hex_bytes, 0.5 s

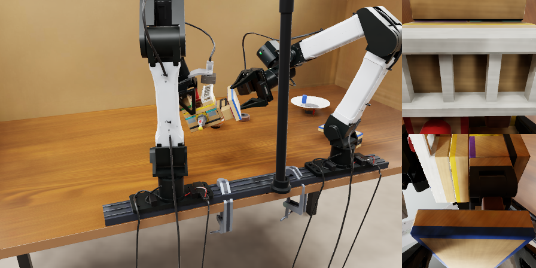R 106 316 986, -83 33 -45, 38 93 -2, 63. L -26 347 993, 36 93 -2, -6 1 -100, 63. Camera 517, 0 40 92, 100 1 0

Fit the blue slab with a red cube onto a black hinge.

800800800800800800C2B84C80580C7F881B7F2C33
